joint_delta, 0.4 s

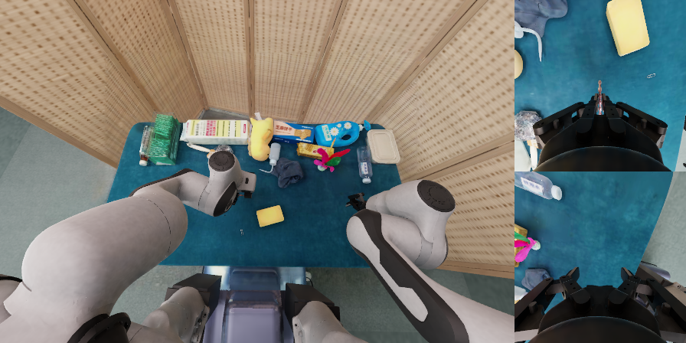R joints 4 -18 -18 -156 -9 139 18, 376 -342 171, 0 0 -100, -94 -34 0, 85. L joints -9 9 -8 -143 0 152 29, 445 109 80, -2 -1 -100, -100 2 2, 8. Camera 253 2 853, 37 3 -93, 9 -100 0

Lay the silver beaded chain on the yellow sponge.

R500500500500500500500501 L438460465476515488376492
